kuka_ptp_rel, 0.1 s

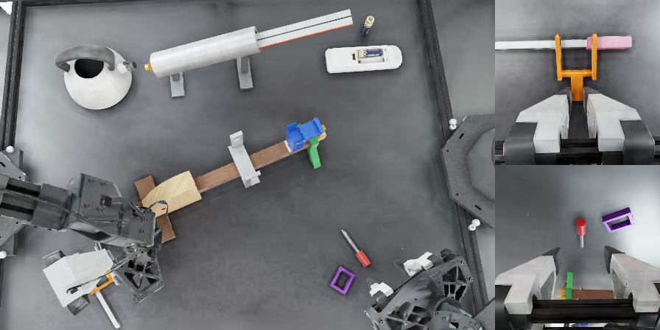R joints 48 5 34 -26 63 -55, -167 -222 71, 37 22 -90, -49 87 1, 46. L joints -14 17 30 -15 63 145, -117 215 14, -14 38 -91, 87 49 7, 11. Camera -164 -5 782, 26 -2 -97, -7 -100 0

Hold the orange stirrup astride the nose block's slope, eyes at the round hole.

R: GRIP(45.2)
L: PTP_REL {A1 0.04, A2 -0.42, A3 -0.17, A4 0.02, A5 0.29, A6 -0.06}
L: GRIP(0.0)
